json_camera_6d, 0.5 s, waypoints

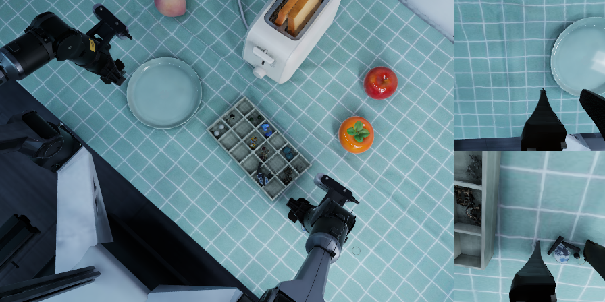R 190 163 1003, -1 20 98, 81 58 -11, 60. L -252 -188 961, 16 2 99, 72 68 -13, 49. Camera 1030, -1 -19 -98
{"right": {"position": [0.190, 0.163, 1.003], "rotation": [0.586, -0.794, 0.163, 0.810, 0.576, -0.111], "gripper": 0.060}, "left": {"position": [-0.252, -0.188, 0.961], "rotation": [0.673, -0.733, -0.098, 0.721, 0.680, -0.133], "gripper": 0.049}}

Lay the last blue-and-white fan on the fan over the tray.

{"right": {"position": [0.190, 0.163, 1.004], "rotation": [0.586, -0.791, 0.172, 0.810, 0.575, -0.115], "gripper": 0.033}, "left": {"position": [-0.252, -0.188, 0.961], "rotation": [0.673, -0.733, -0.097, 0.721, 0.680, -0.133], "gripper": 0.050}}
